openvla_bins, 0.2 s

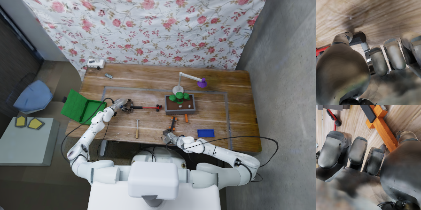R 89 238 1421, 15 14 98, 94 28 -19, 30, tips 30 -138 245, 30 -178 244, 29 -143 144, 51 -139 138, 63 -148 117. L -210 19 1543, 50 41 76, -6 -86 51, 24, tips -43 151 228, -41 185 228, -14 157 133, 6 159 130, 24 168 117. Camera 1392, -1 -46 -89

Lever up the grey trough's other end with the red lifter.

128 128 128 128 128 128 88 128 128 128 128 128 128 128 128 128 128 128 128 128 128 128 128 128 128 128 128 128 0 129 130 127 128 127 128 128 128 128 128 128 128 128 128 128
